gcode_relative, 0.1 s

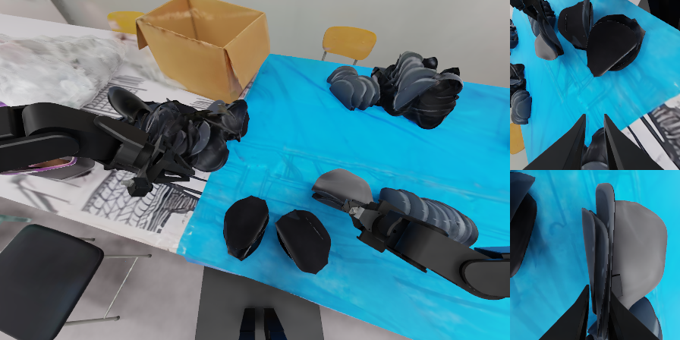R 343 -248 111, 56 9 -83, 74 -50 45, 16. L 412 186 204, -6 -69 -72, -44 66 -61, 20. Base. Camera 216 25 569, 50 0 -87, 0 -100 0

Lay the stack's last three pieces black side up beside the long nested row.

T1 G91 G1 X-26.6 Y-2.7 Z-10.7 A0.2 B2.2 C-1.8 S0.0
T2 G91 G1 X0.0 Y0.0 Z0.0 A0.0 B0.0 C0.0 S21.2
